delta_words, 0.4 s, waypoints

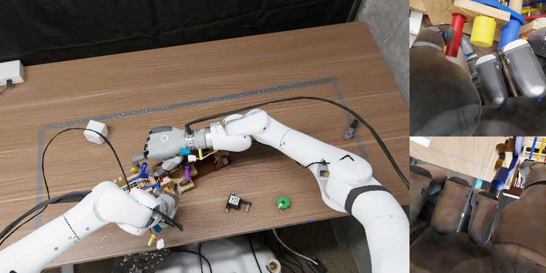R -171 1012 427, -48 87 -12, 84 42 -35, 29, tips -63 -143 232, -59 -181 233, -30 -145 134, -9 -147 131, 10 -153 122. L -182 1064 333, -65 56 52, 75 58 31, 9, tips -56 159 220, -57 178 222, -30 153 127, -9 155 123, 10 160 115. Camera 1131, 0 88 47, 100 0 0

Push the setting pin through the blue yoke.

R up 5 away 2 tipaway 0 open 3t500500500i500501500m500500500r500500500 L right 0 close 9t500500500r500500500
